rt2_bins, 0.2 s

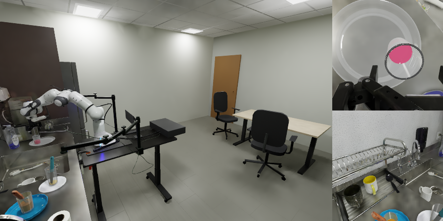R 571 -457 312, 0 1 -100, 72 69 0, 88. Camera 267 1637 984, -54 -80 -26, -83 56 0

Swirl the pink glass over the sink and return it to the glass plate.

0 128 127 128 128 128 128 0
